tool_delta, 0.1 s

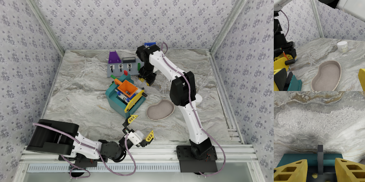R 47 767 509, -8 99 -7, 78 2 -63, 33. L 25 669 211, 70 -4 72, 70 24 -67, 89. Camera 855, -1 86 50, 100 1 0

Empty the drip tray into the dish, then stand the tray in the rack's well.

R491500513498493501499 L500500500500500500501
